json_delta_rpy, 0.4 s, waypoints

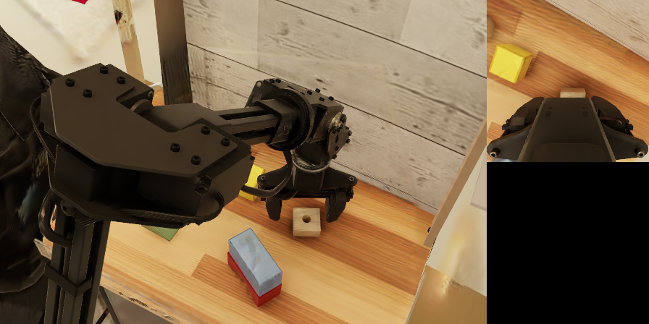R 331 -65 33, -2 0 -100, 42 -91 -1, 50. Camera -12 -155 636, 51 24 -83, 43 -90 0

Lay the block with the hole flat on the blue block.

{"arm": {"position": {"x": -2.8, "y": -3.5, "z": -2.0}, "rotation": {"roll": -0.3, "pitch": -0.5, "yaw": -0.3}, "grip": 1.00}}
